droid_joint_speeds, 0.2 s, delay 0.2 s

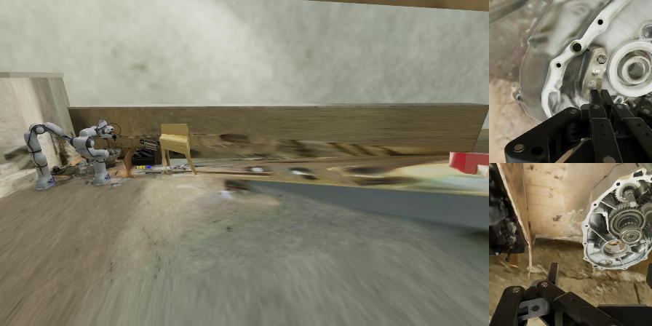R joints -3 -63 -8 -160 -4 127 -8, 352 -363 418, 51 -1 -86, 1 100 -1, 88. L joints -47 -1 -1 -140 0 134 4, 304 -40 163, -6 5 -100, 80 60 -2, 5. Camera -2819 -1555 1229, 92 -17 -36, -19 -98 0

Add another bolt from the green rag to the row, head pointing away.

[0.00, 0.00, 0.00, 0.00, 0.00, 0.00, 0.00, 0.00, -0.16, 0.11, -0.32, -0.17, -0.04, 0.34, -1.31, 1.00]
